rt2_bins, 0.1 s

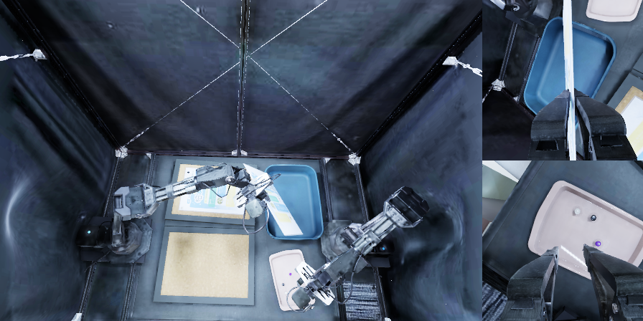R -186 -248 131, -20 23 -95, 77 64 0, 26. L 96 -103 305, -13 -62 -77, -42 74 -53, 1. Camera -211 11 1238, 44 -2 -90, 2 -100 3

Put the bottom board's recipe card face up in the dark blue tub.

0 128 128 128 128 128 128 152 141 114 119 115 120 110 255
